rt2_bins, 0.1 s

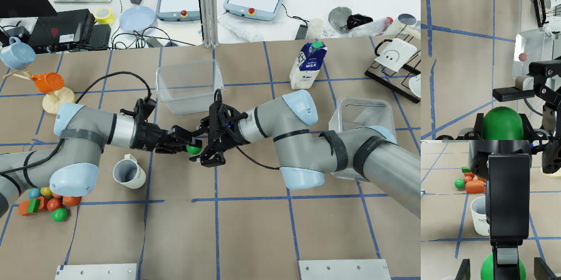R 422 56 212, -1 82 -58, 100 1 0, 71. L 423 51 211, 0 -82 -57, 1 -57 82, 41. Camera 176 -21 795, 41 4 -91, -2 -100 -5

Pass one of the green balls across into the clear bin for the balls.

0 128 128 128 128 128 128 60 128 128 128 128 128 128 251
